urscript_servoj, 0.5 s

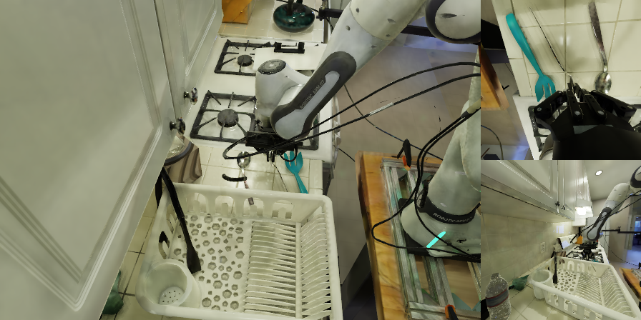R joints -12 17 -8 -138 -2 152 76, 452 -167 42, -6 -2 -100, 100 -4 -6, 11. Camera 447 557 852, 9 -65 -75, -99 -14 0
servoj([-0.2073, 0.2924, -0.1351, -2.4101, -0.0353, 2.6566, 1.3267])
rq_move(223)

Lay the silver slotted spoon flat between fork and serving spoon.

servoj([-0.2146, 0.3587, -0.1302, -2.3709, -0.0221, 2.7044, 1.3171])
rq_move(255)
